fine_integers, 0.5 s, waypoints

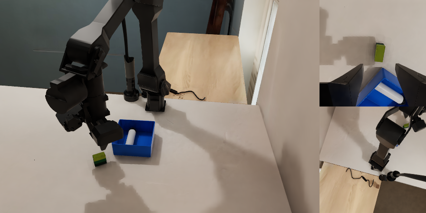R 272 -113 78, 3 1 -100, -80 -60 -3, 45. Camera 823 89 581, -82 -7 -57, -9 100 0
27155,-11341,7810,-27925,13877,-381,4474

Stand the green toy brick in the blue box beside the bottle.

28107,-12198,7265,-27244,15744,440,4618
